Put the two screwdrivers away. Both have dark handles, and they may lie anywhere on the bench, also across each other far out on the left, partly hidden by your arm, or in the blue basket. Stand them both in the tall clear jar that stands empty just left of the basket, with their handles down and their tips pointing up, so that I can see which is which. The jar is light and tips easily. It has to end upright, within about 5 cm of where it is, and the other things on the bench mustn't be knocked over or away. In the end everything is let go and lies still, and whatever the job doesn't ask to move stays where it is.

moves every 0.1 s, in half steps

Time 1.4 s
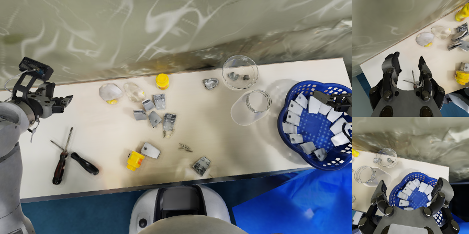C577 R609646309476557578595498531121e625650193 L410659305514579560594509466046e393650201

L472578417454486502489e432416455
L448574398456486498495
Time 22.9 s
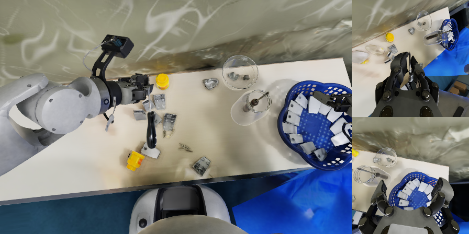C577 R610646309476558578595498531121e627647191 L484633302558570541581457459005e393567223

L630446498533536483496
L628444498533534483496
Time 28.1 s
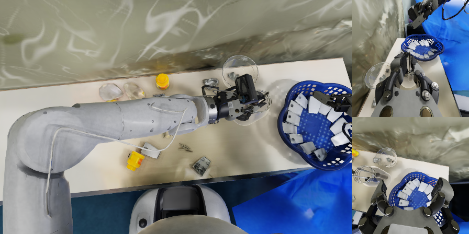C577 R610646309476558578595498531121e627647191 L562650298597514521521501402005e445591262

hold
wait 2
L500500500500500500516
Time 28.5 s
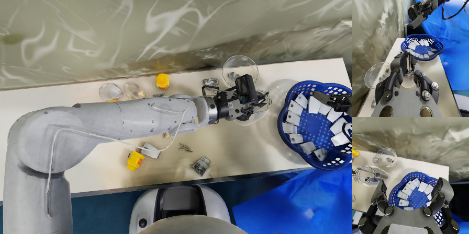C577 R610646309476558578595498531121e627647191 L562651298597514521521501402006e445591262

L500500500500500500516
L500500500500500500512
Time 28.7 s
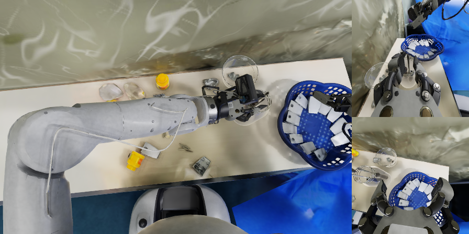C577 R610646309476558578595498531121e627647191 L562650298597514521521501402018e445591262

hold
hold
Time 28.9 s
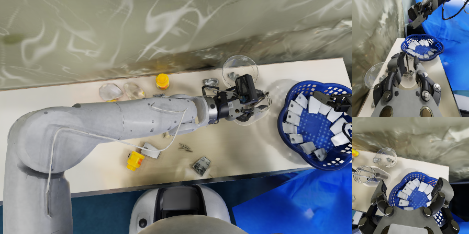C577 R610646309476558578595498531121e627647191 L562650298597514521521501402019e445590262

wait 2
L498488498
L496476498
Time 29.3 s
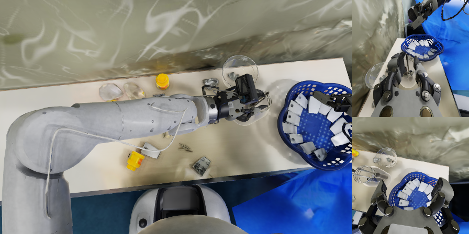C577 R610646309476558578595498531121e627647191 L562649298597514521521501402019e444589261

L482462497
L472452495
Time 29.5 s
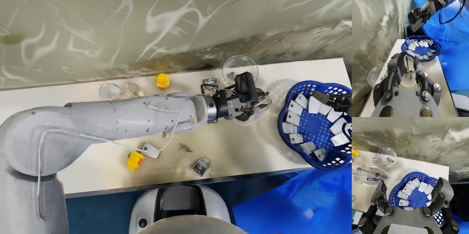C577 R610646309476558578595498531121e627647191 L560645297597514521521501402019e441586261

L446450490
L427452483
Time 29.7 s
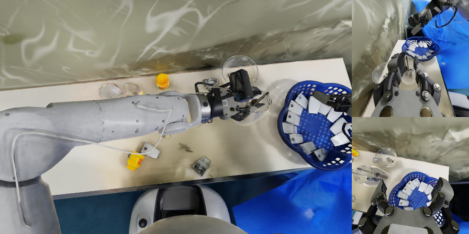C577 R610646309476558578595498531121e627647191 L554640296597514520521501402019e436582259

L420470488
L426484495
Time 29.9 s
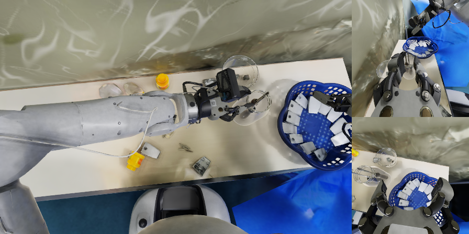C577 R610646309476558578595498531121e627647191 L546637295597514520520501402019e430578256

L446494498
L464496498
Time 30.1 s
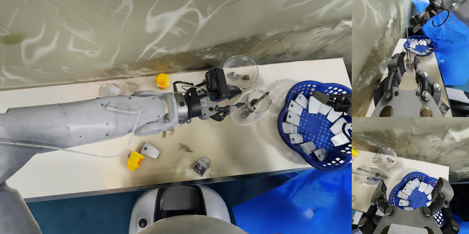C577 R610646309476558578595498531121e627647191 L541637295597514521521501402019e426577255

L484498495
L494500498
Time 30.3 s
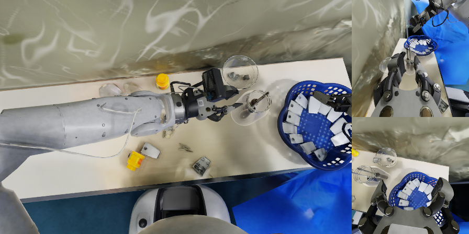C577 R610646309476558578595498531121e627647191 L540637295597514521521501402019e425577254

hold
hold
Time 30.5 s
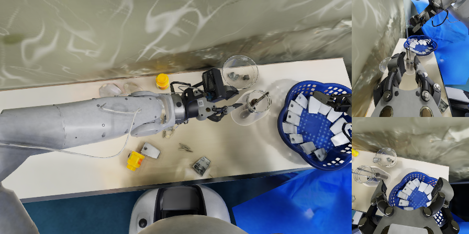C577 R610646309476558578595498531121e627647191 L540637295597514521521501402019e425577254

hold
hold
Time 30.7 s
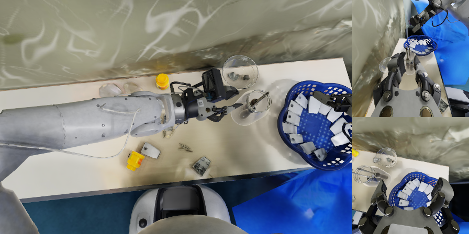C577 R610646309476558578595498531121e627647191 L540637295597514521521501402019e425577254

hold
hold
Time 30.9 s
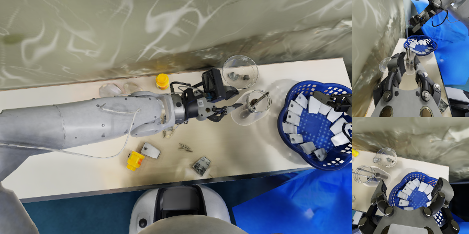C577 R610646309476558578595498531121e627647191 L540637295597514521521501402019e425577254

hold
hold
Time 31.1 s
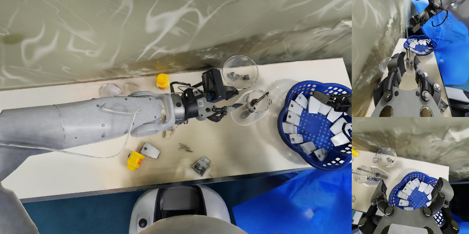C577 R610646309476558578595498531121e627647191 L540637295597514521521501402019e425577254

hold
hold
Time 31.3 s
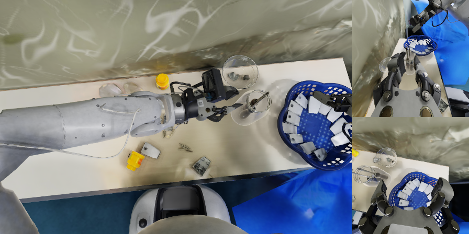C577 R610646309476558578595498531121e627647191 L540637295597514521521501402019e425577254

hold
hold
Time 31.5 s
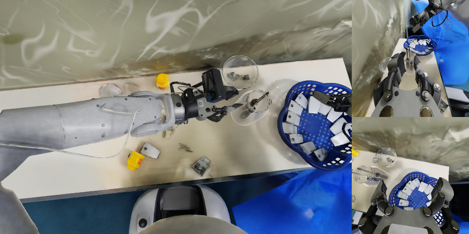C577 R610646309476558578595498531121e627647191 L540637295597514521521501402019e425577254

done
